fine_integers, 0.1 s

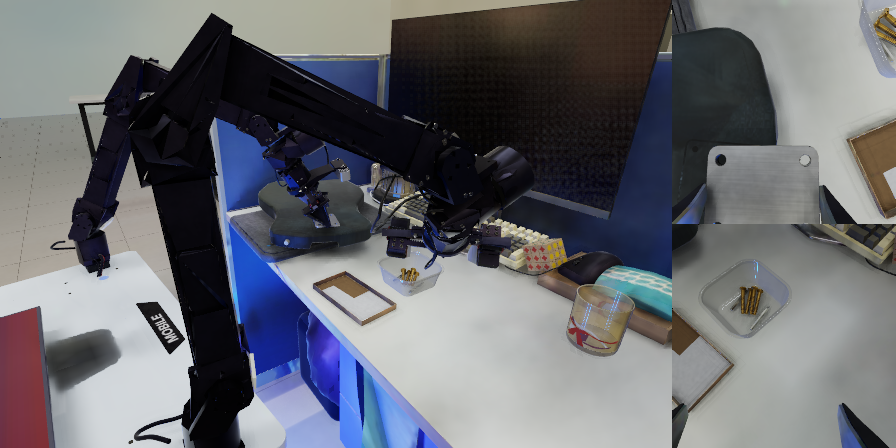R 372 -334 161, 58 44 -68, 59 -81 -3, 83. L 411 -4 113, 47 -20 -86, -45 -89 -4, 64. Camera -101 -636 444, 60 69 -40, 75 -66 0
37186,-33411,16137,-25356,-8034,-10861,8327,41114,-398,11341,28663,-6979,8057,6447

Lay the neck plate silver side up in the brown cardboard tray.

37188,-33420,16111,-25356,-8055,-10865,8412,39928,-3581,10872,29183,-5473,8216,2311
